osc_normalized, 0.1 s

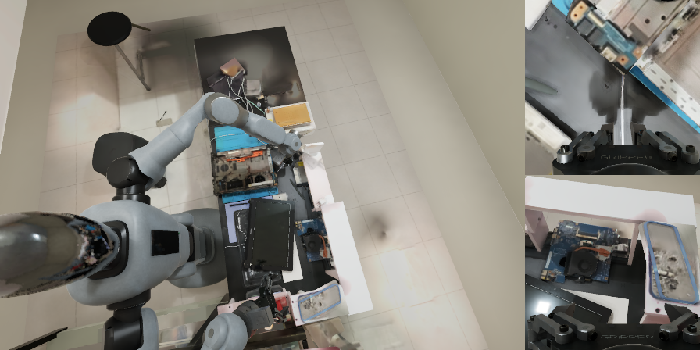R 428 -217 305, 58 9 -81, 16 -99 1, 102. L 558 347 -3, 0 0 -100, -67 74 0, 20. Camera 383 -48 1165, 4 29 -96, 99 -16 0

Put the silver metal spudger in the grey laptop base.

[0.000, 0.000, 0.000, 0.000, 0.000, 0.000, -1.00, 0.003, 0.000, -0.005, 0.000, 0.000, 0.000, 0.84]
